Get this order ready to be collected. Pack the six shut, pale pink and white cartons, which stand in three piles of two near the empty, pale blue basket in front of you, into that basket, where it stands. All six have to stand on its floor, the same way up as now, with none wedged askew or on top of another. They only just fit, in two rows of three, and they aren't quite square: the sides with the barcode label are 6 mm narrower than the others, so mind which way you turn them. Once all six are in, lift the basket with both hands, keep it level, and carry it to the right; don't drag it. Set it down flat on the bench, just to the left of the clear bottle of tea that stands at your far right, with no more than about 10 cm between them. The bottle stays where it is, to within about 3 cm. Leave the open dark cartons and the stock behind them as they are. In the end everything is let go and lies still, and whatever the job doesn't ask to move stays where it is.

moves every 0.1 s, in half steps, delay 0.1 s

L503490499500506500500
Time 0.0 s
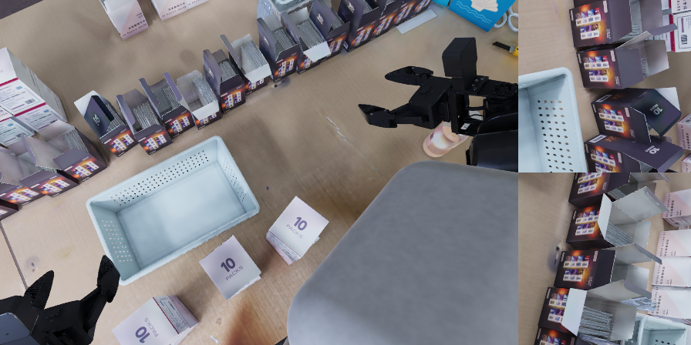C573 R555667348439559552566502575093e609655242 L416668261478561577596498528092e484654164

L504482500498512499500
L518474497496522500500
L535470495495530501500
L552480491492534502500
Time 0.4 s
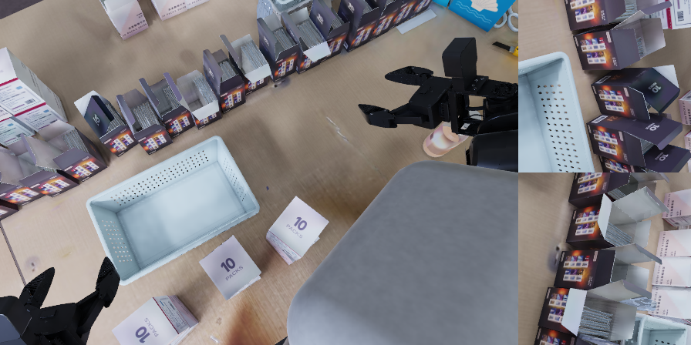C573 R555667348439559552566502575093e609655242 L421664260491562578599498514092e478652161

L564490489492536502500
L572496489492536502500
L573498487492536502500
L574498488495536501500
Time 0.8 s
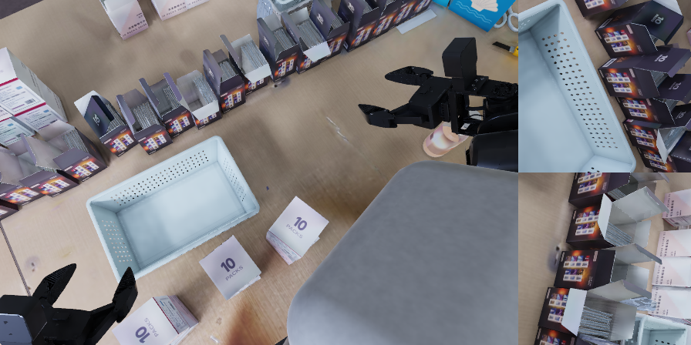C573 R555667348439559552566502575093e609655242 L437662258512567574599499485092e471646152

L574496488494536503500
L574498488492536502500
L576496489492536502500
L576498489494536503500
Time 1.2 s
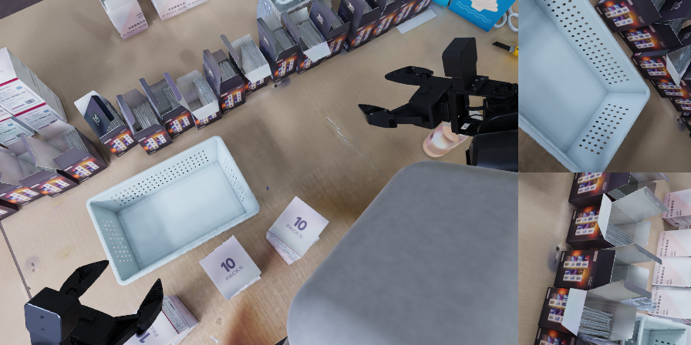C573 R555667348439559552566502575093e609655242 L451661256528570565592499461092e467641148

L576496489495538504500
L577498487494538503500
L574498488494536503500
L546498492496522502500
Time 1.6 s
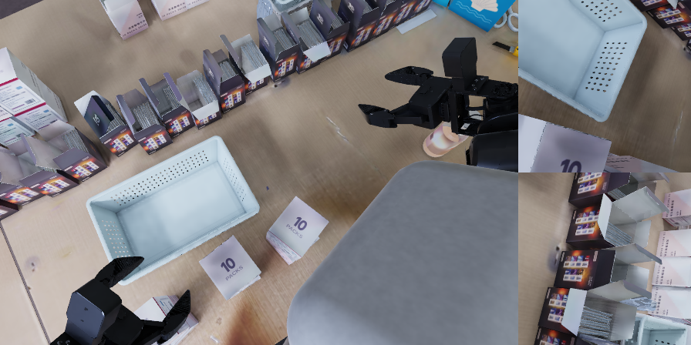C573 R555667348439559552566502575093e609655242 L465661254540573555581500441092e461637146

L540496496498518503500
L542496495498520503500
L544496493496522502500
L531498495497516501500
